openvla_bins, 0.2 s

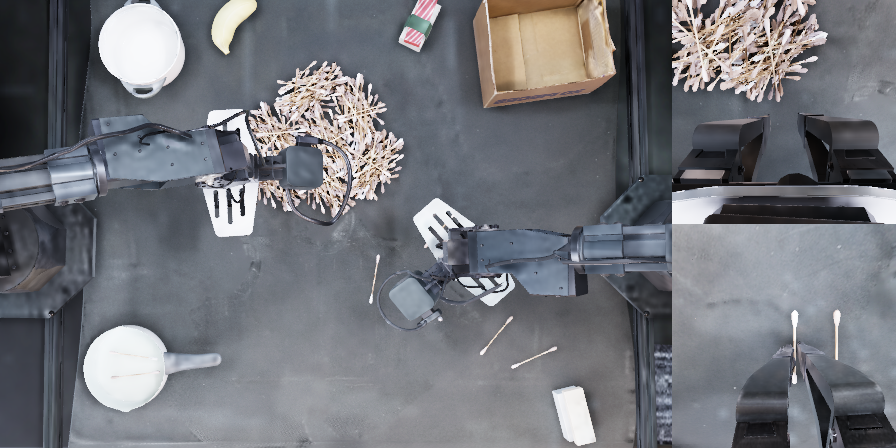R 174 36 841, 4 4 100, -65 -76 6, 1. L -135 -56 790, 1 5 100, 7 100 -5, 22. Camera 858, -1 -5 -100

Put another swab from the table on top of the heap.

122 121 102 128 129 134 0 101 167 126 129 129 133 89
